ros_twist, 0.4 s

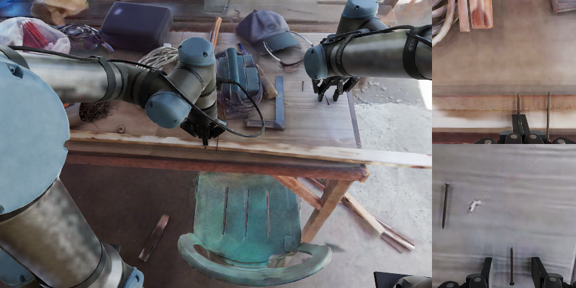R 603 -243 15, -1 0 -100, 12 -99 0, 43. L 383 124 48, 0 0 -100, 1 -100 0, 2. Camera -108 0 759, 56 11 -82, 11 -99 -5

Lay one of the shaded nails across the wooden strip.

right_twist: {linear: {x: 0.003, y: 0.001, z: 0.001}, angular: {x: 0.00, y: 0.00, z: 0.00}}
right_gripper: {position: 0.002}
left_twist: {linear: {x: 0.000, y: 0.000, z: 0.000}, angular: {x: 0.00, y: 0.00, z: 0.00}}
left_gripper: {position: 0.014}
